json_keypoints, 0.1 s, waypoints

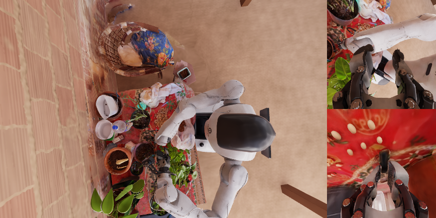R 488 104 13, 29 11 -95, 20 96 17, 14. L 410 126 468, 8 -77 -63, -66 -52 55, 34. Camera 406 -52 1452, 1 -7 -100, -100 -2 0
{"right": {"points": [453.3, 90.8, 126.9, 484.9, 87.9, 9.9, 491.6, 120.4, 15.8]}, "left": {"points": [399.7, 219.2, 543.3, 392.0, 112.4, 482.7, 427.7, 140.3, 453.1]}}

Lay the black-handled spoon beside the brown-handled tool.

{"right": {"points": [454.4, 90.5, 127.2, 486.3, 94.5, 11.1, 490.1, 113.8, 14.5]}, "left": {"points": [400.7, 218.6, 544.2, 391.5, 112.3, 482.8, 428.0, 140.5, 452.9]}}
